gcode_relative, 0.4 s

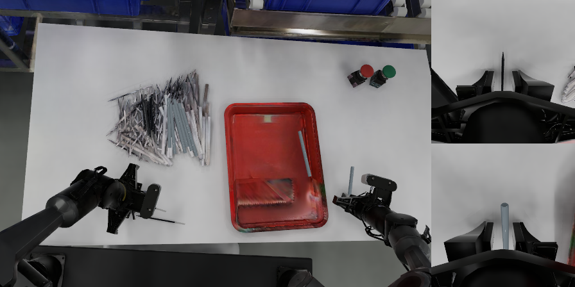R 231 -472 15, 36 -6 -93, 17 99 0, 25. L 179 120 15, -5 -21 -98, 98 -19 -1, 28. Camera 149 23 863, 23 -12 -97, 7 -99 14

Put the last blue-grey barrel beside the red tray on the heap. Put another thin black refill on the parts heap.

T1 G91 G1 X0.1 Y-0.8 Z-0.1 A-0.1 B-0.1 C0.1 S0.0
T2 G91 G1 X0.4 Y0.0 Z-0.2 A-0.1 B-0.4 C-0.1 S0.0
